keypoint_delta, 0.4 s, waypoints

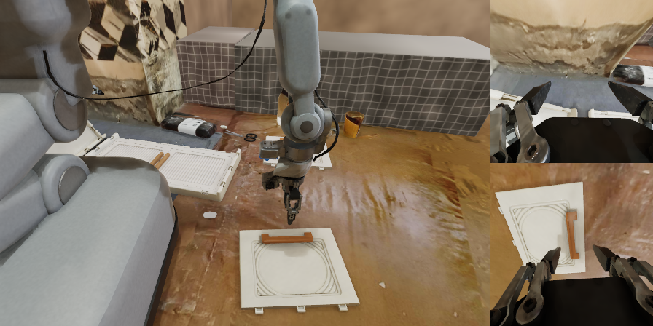R 124 549 519, 0 100 1, -1 -1 100, 64. L -696 427 1154, 12 57 81, 99 2 -16, 101. Camera 666, 0 58 81, 100 0 0

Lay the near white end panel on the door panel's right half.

R508500491504499493499501501
